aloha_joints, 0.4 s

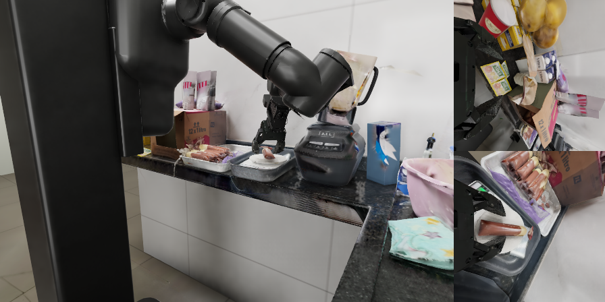R joints -5 -55 16 -130 -56 61 -3, 408 -178 62, 48 41 -77, 65 -76 0, 60. L joints 20 21 67 -110 -4 28 -96, 264 545 161, 72 -41 -57, -48 -88 3, 95. Camera -508 -643 299, 79 57 -21, 58 -81 0
[0.342, 0.375, 1.166, -1.914, -0.077, 0.492, -1.667, 1.00, -0.080, -0.953, 0.287, -2.274, -0.977, 1.061, -0.052, 0.64]

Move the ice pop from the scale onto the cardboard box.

[0.342, 0.375, 1.166, -1.914, -0.077, 0.492, -1.667, 1.00, -0.303, -1.192, 0.607, -2.222, -1.242, 0.825, -0.229, 0.65]
